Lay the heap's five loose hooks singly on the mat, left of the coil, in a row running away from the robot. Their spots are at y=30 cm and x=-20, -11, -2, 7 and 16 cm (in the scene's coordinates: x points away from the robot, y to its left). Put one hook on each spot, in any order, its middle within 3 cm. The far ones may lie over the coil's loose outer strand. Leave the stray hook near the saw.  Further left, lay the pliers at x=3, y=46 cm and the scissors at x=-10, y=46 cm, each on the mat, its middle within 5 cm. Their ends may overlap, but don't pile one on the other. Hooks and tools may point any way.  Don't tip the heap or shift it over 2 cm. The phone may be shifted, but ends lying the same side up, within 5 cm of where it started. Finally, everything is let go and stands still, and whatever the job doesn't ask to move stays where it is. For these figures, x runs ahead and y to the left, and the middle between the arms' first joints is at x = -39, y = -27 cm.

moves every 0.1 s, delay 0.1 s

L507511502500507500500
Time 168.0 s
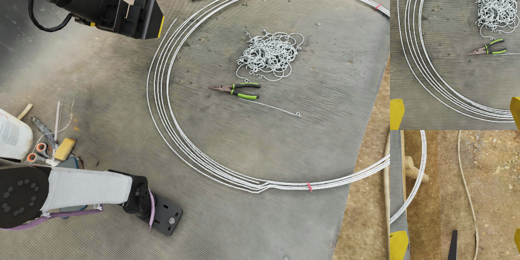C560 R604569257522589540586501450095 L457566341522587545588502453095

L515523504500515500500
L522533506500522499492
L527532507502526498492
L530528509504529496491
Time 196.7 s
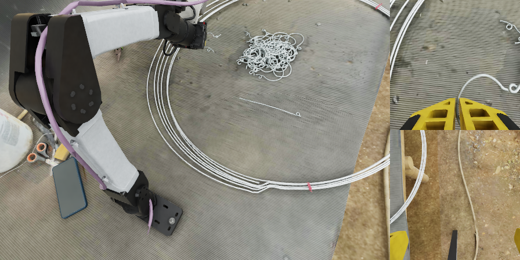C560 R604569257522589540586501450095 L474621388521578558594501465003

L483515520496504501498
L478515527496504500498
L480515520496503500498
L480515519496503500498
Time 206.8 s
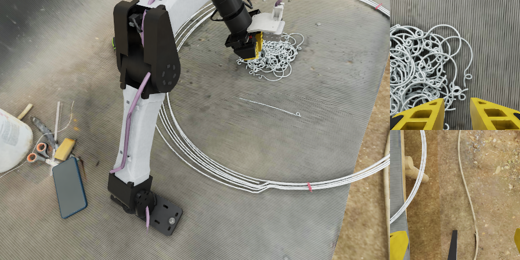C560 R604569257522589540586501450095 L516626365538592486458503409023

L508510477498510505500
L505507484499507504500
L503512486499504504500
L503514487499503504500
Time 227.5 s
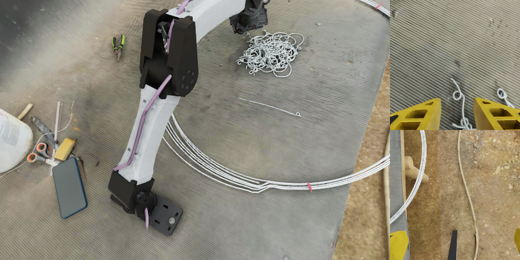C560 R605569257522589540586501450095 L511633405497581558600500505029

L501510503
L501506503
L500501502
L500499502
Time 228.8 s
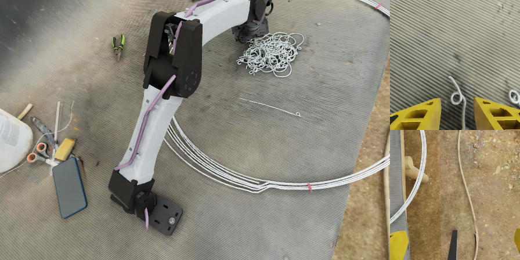C560 R605569257522589540586501450095 L511641405495580559600502506029

L500514500
L499516498
L498516497
L498516496
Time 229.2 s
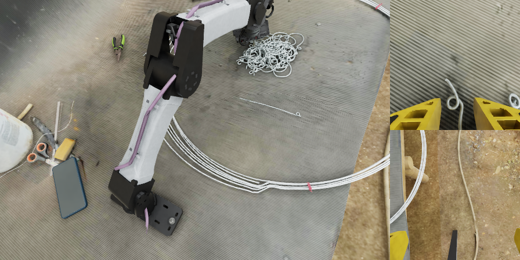C560 R605569257522589540586501450095 L512642406496579562600500506029

L497515495497500502500
L497516495496500502500
L497515494496500502471
L497515494496500502471
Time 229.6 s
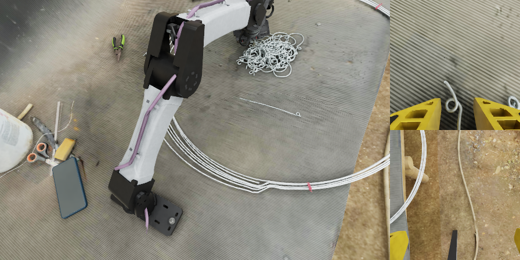C560 R605569257522589540586501450095 L513642407497578563600499507013

L496515494496500503487
L496515494496500503488
L496516494496500503488
L496502496495500502490
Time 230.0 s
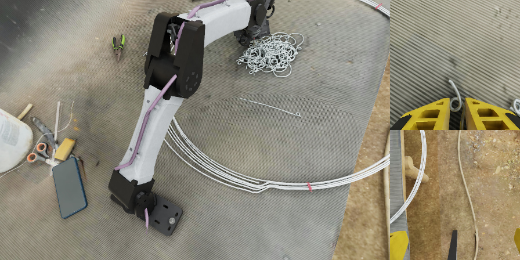C560 R605569257522589540586501450095 L513642407496578563600499507013

L496490498495501502490
L493478505495501502490
L492468511496501501490
L489459504497501501490
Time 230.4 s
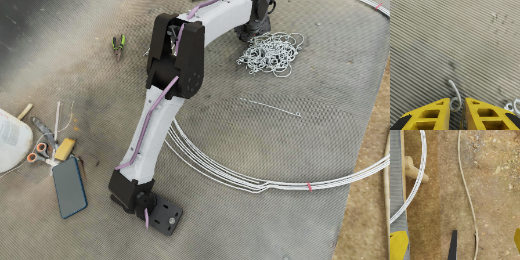C560 R605569257522589540586501450095 L513638408496578563600500507013

L481458494495501502490
L479476487493501504490
L485477490495502502490
L492473495
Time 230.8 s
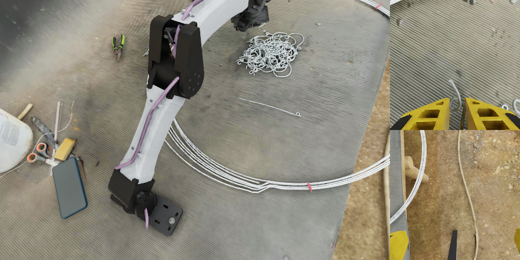C560 R605569257522589540586501450095 L511632408493580560600503508013

L495472499
L495474499
L495476500
L495476500
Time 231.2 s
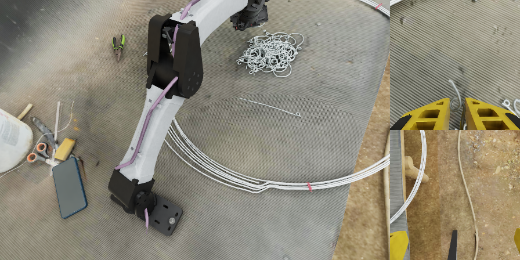C560 R605569257522589540586501450095 L510631407493581559600504507013

L495476500
L495476500
L495476500
L495476500
L495476500
L495476500
L496478500
L497486500
L498497499
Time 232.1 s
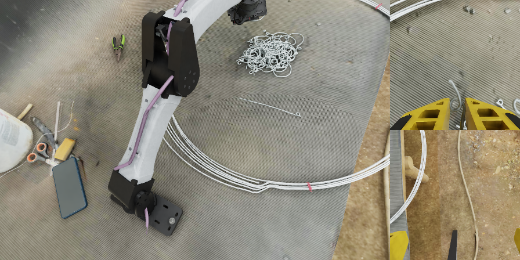C560 R605569257522589540586501450095 L510625408495580560600501507013

L499502498
L499501499
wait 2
L484501497
L470501495
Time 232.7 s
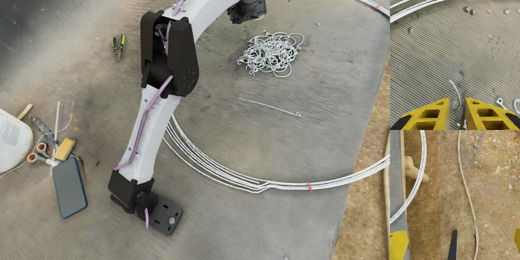C560 R605569257522589540586501450095 L509625407495580560600502506013

L469499495
L469489503504501497490
L470487505506502496490
L466491500505503497490
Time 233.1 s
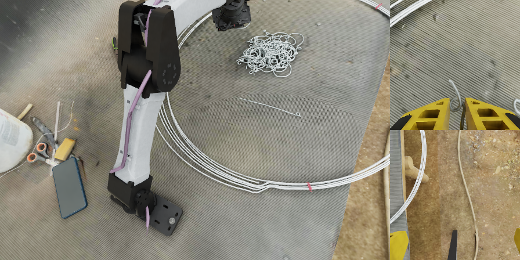C560 R605569257522589540586501450095 L497627404493582556600504507013

L463493499504503497490
L463493501505502497490
L463493501505503497490
L464493500504503497490
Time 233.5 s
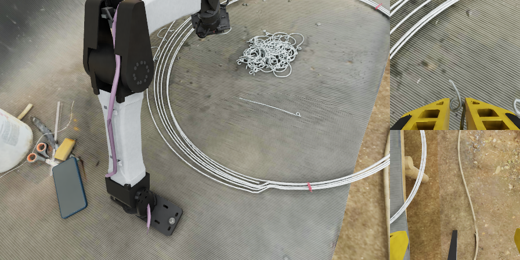C560 R605569257522589540586501450095 L482627401493582556600504507013

L464494499504504498490
L463495499504504498490
L463496498504504498490
L463496499503504498490
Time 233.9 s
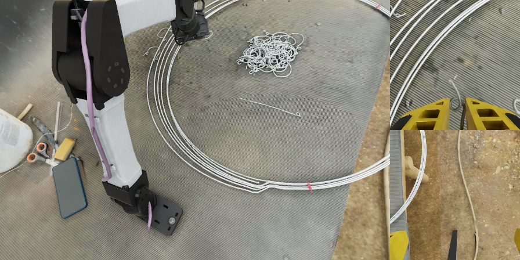C560 R605569257522589540586501450095 L468626399494582557600503507013

L463496499503504498490
L463496498503504498490
L462497497503504499490
L463497497503505499490
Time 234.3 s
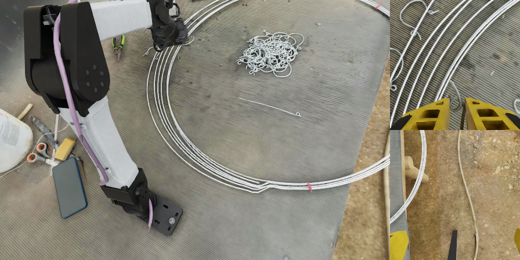C560 R605569257522589540586501450095 L453626397495582557600502506013

L463497497503505499490
L463498497503505499490
L463498496503505499490
L462499496503505499490
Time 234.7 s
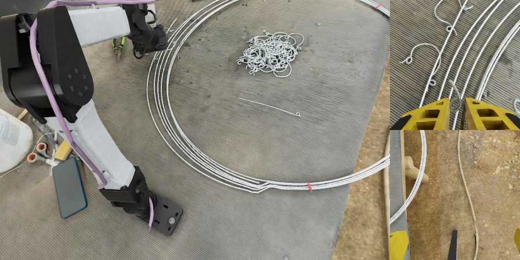C560 R605569257522589540586501450095 L438626394495582557600502506013

L463499496503505499490
L463500497503506499490
L465507497503506499490
L467513497503506499490
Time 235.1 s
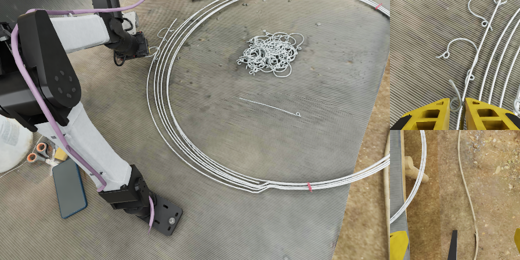C560 R605569257522589540586501450095 L424626392495582557600502506013

L470518497503506499490
L478525499503505499490
L486531502503505499490
L494532503502505498490
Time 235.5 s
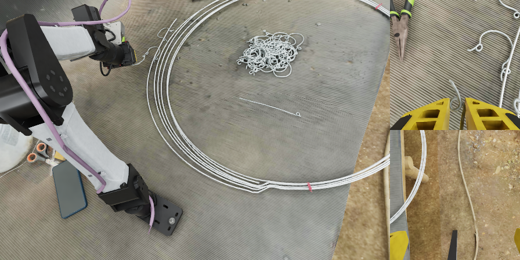C560 R605569257522589540586501450095 L412630389496581559600502505013

L500533504501504498490
L502530504501503498490
L503523505501503499490
L503523503
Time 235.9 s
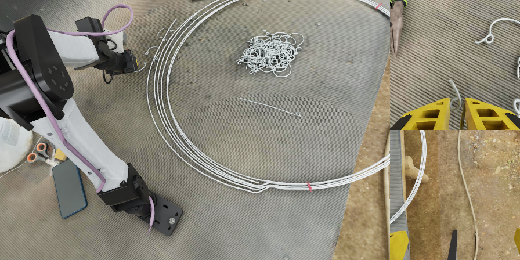C560 R605569257522589540586501450095 L411638389497581559600501503013

L503522502
L503523501
L503524501
L503520501
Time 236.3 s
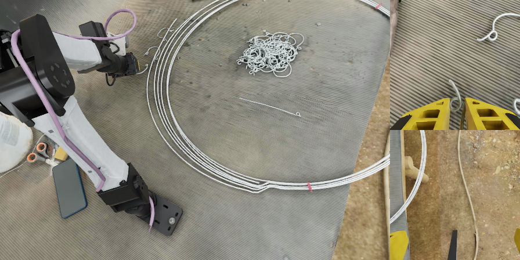C560 R605569257522589540586501450095 L411640390497580560600502502013

L503516501
L503514500500501498518
L503514500500501498518
L504514499499501498516
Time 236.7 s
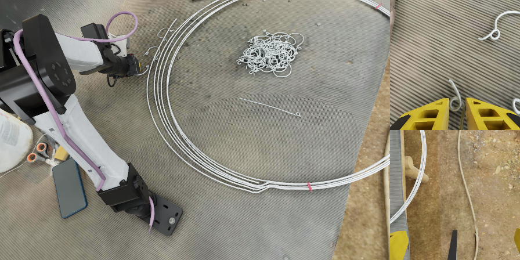C560 R605569257522589540586501450095 L411641390497580560600502502022

L503514499
L503514499
L503514499
L503509499
L504504499
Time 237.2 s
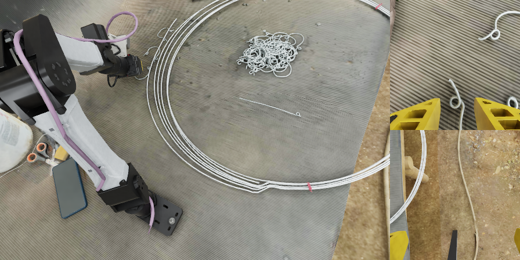C560 R605569257522589540586501450095 L411641390497580560600502502030

L503503499
L503503499
L503502499
L503502500
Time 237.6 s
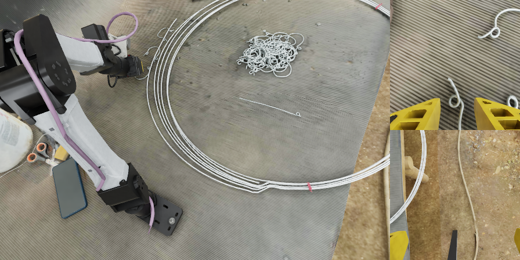C560 R605569257522589540586501450095 L411642390498580560600502502030

L503502500
L503502500
L502502500
L503502500
L503502500
L502502500
L503502500
L503502500
L503502500
L503487500
L502471500
L507449501
L511428505503501499500
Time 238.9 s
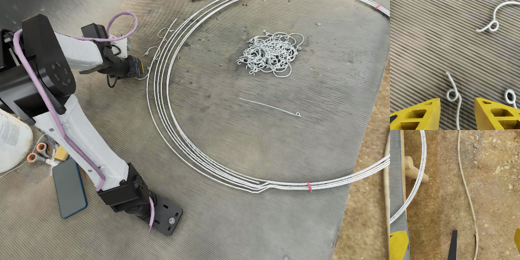C560 R605569257522589540586501450095 L411639389499582557600501502030

L525439505503504499500
L539462501501506499500
L550488496497508498500
L537500494495505499500
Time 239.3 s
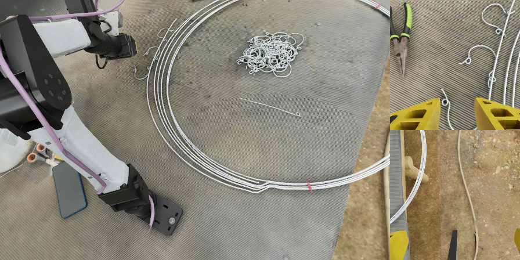C560 R605569257522589540586501450095 L420622391502579561600501495030

L532498496497503499500
L533496498499503500500
L541494500500504500500
L534493501501503500500
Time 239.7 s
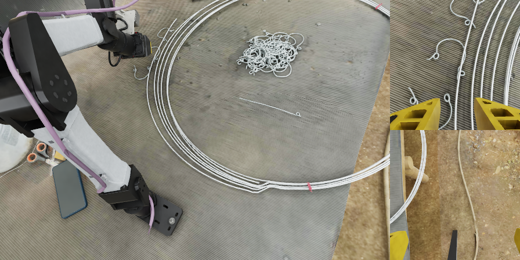C560 R605569257522589540586501450095 L429624390506581558600500490030

L534493501501503500500
L534493502501503500500
L540492502501504501500
L533492503501503501500
